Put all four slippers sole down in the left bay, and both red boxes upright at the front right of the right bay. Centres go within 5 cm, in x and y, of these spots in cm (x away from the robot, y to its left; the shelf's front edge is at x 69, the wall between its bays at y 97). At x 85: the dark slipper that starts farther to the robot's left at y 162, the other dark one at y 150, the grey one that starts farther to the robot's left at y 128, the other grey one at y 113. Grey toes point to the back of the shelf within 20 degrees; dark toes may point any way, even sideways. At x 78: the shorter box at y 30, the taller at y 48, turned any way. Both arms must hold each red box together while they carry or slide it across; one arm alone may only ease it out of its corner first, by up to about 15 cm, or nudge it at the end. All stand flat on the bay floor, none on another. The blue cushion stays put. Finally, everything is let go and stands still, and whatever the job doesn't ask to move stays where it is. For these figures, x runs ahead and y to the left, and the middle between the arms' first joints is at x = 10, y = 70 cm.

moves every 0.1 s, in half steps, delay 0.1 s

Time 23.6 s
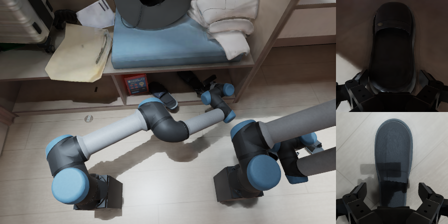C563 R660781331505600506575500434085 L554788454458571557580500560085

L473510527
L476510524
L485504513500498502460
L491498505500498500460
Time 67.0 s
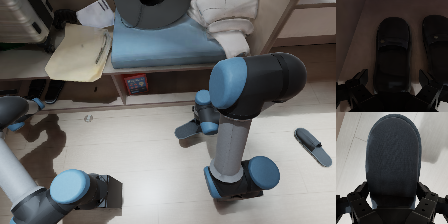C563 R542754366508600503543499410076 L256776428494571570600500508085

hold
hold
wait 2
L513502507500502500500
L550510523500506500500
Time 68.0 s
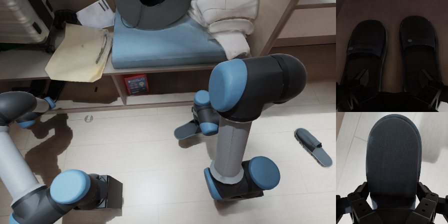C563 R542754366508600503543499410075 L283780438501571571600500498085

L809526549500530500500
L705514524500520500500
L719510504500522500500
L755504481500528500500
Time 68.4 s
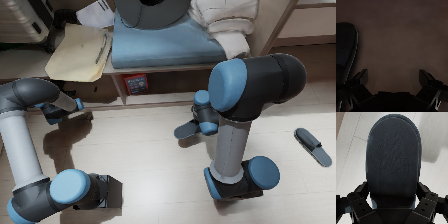C563 R542754366508600503543499410075 L325782444511570570599501484085

L727502480500524500500
L719492460500524500500
L742482428502528500500
L712486433500526500500
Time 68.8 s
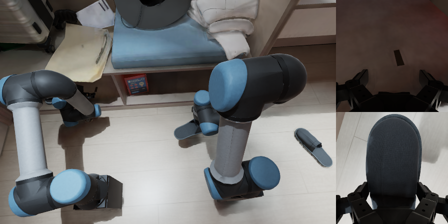C563 R542754366508600503543499410075 L373782437524570567594501466085

L691474415502526498500
L698462389500528498500
L673468401500524498500
L647460396500522500500
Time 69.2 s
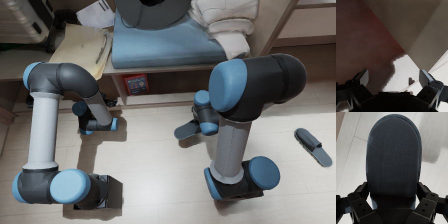C563 R542754366508600503543499410075 L409776419536569563587500450085

L641448377502524498500
L675426333500534498500
L636426347500530498500
L604430366500526498500
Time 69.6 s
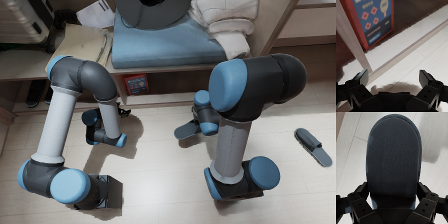C563 R542754366508600503543499410075 L434764395547568557577500436085

L573438389502520498500
L548452418500516500500
L527470448500510500500
L512488477
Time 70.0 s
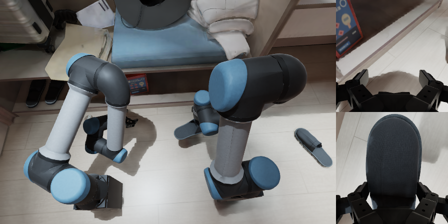C563 R542754366508600503543499410075 L445755379553567552570500428085

L503498492
L498502496
L498502496
L498502496
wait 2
L515504495498502502500
L552506487498508502500
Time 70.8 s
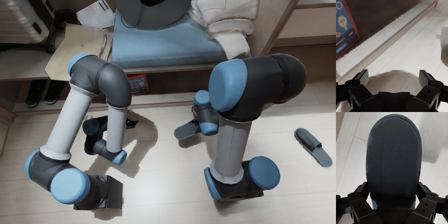C563 R542754366508600503543499410075 L446754378554567551569500428085

L601510470498516502500
L646512450498524502500
L672516429496530504500
L682516410498532504500
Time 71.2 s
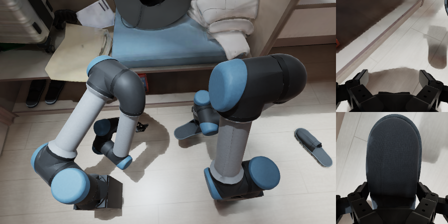C563 R542754366508600503543499410075 L469757370559569542559500419085

L673514395498532504500
L651510392500528502500
L618508405500522502500
L575504437500514500500
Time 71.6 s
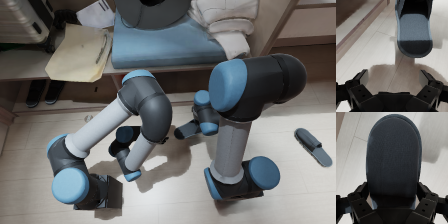C563 R542754366508600503543499410075 L497759351564571530543500410085

L533502471500506500500
L509500495
hold
hold
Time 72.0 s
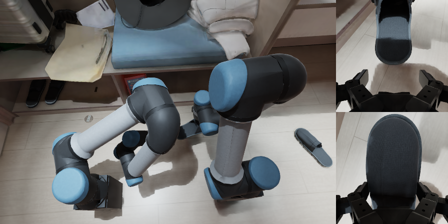C563 R542754366508600503543499410075 L501759347565571529541500409085

hold
L529510513
L588526541
L644530567500498498500
L636518564
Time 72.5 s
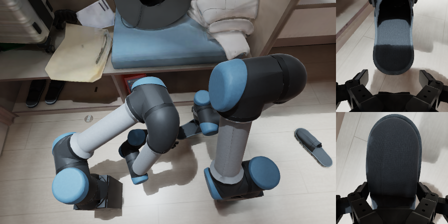C563 R542754366508600503543499410075 L514763353564571529541500409085

L575504534
L521498510
L500496500
L500496502
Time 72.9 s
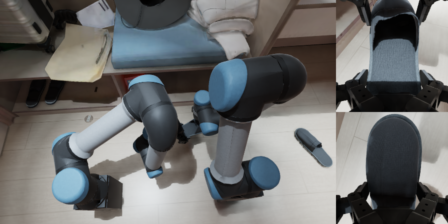C563 R542754366508600503543499410075 L524764358565570529541500409085

L500496502
hold
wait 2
L500500500500500500460
L500500500500500500460
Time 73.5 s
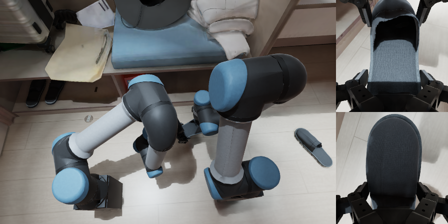C563 R542754366508600503543499410075 L524763358565570529541500409083

L500500500500500500460
L500500500500500500460
L500500500500500500460
L500500500500500500460
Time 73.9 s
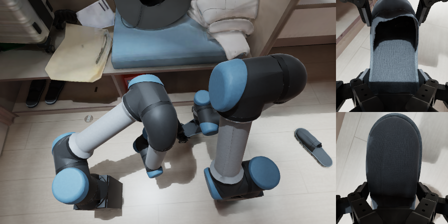C563 R542754366508600503543500410075 L524763358565570529541500409075

hold
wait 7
R500502500500500502514
R500502500500500502510
R500500500500500500510
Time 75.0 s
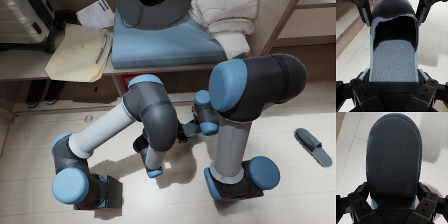C563 R542754366507600503543500410076 L524763358565570529541500409075

R500500498500500500509
hold
hold
hold
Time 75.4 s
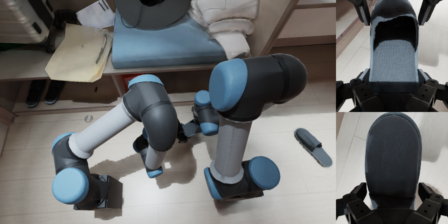C563 R542754366507600503543500410085 L524763358565570529541500409075

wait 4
R500488502
R500476502
R500466502
R500466500
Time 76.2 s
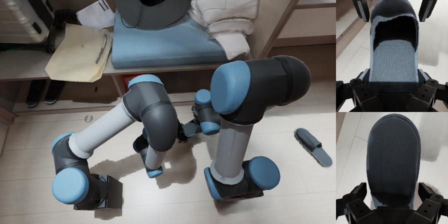C563 R542751366507600503543500410085 L524763358565570529541500409075

R500466500
R500466502
R500466502
R500466502
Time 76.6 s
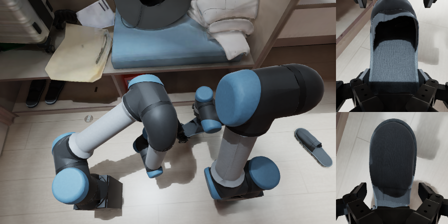C563 R542745366507600503543500410085 L524763358565570529541500409075

R500478502
R500490502
hold
hold
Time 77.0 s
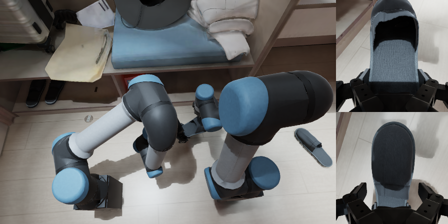C563 R542743366507600503543500410085 L524763358565570529541500409075

L467508511499496506490
L378524530494488518490
L275540540487480531490
L210542525480476538490
L223530499479476534490
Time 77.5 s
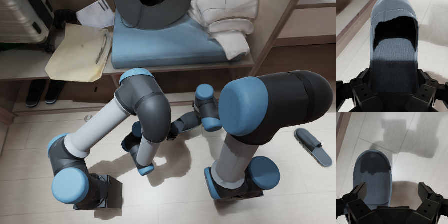C563 R542743366507600503543500410085 L491769363550581530551501414075

L303516482483482524490
L409506487491492511490
L475504493
hold
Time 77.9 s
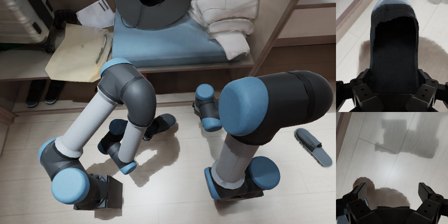C563 R542742366507600503543500410085 L466771361539588527557500418075

hold
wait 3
L483500506500496502490
L441494524498484502490
L383486543498468502490
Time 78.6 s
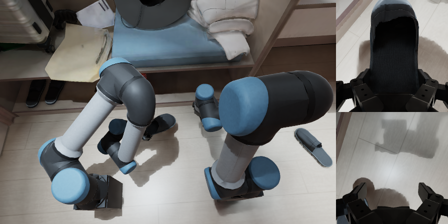C563 R542742366507600503543500410085 L463771363538588528559500420075

L326478551498454504490
L291474541498446504490
L273470524496442504490
L277472500496444502490
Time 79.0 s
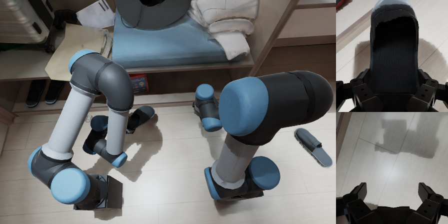C563 R542742366507600503543500410085 L427766370525590536582500443075

L303474480496450502490
L344480470496458502490
L402486476498472502490
L457492490500488500490
